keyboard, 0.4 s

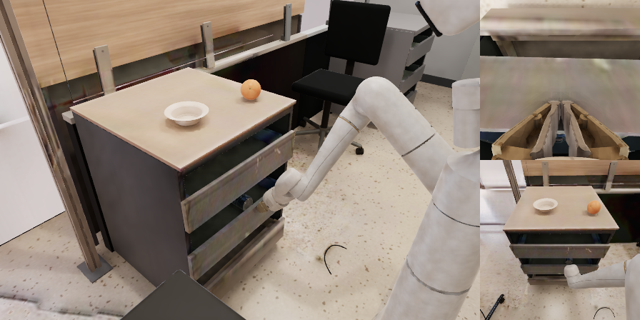R 93 943 1039, -44 82 37, -64 0 -77, 0. Camera 1313, 0 56 83, 100 0 0

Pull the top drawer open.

> d29 r24 s25
